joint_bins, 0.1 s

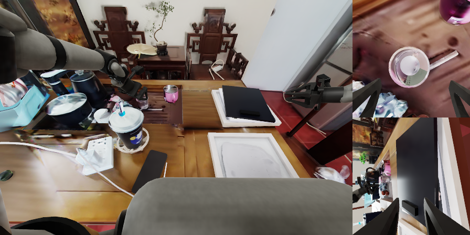R joints -43 79 -35 -68 108 66 -42, 496 -417 120, 56 69 -45, -11 -48 -87, 31. L joints -88 41 -97 -67 90 30 -17, 587 251 51, 43 -24 -87, -47 -88 1, 88. Torso joints 469. Base. Camera 64 60 432, 69 0 -72, 0 -100 0

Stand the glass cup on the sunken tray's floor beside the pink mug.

128 128 128 128 128 128 128 91 128 128 128 128 128 128 127 255 128 128 128 128
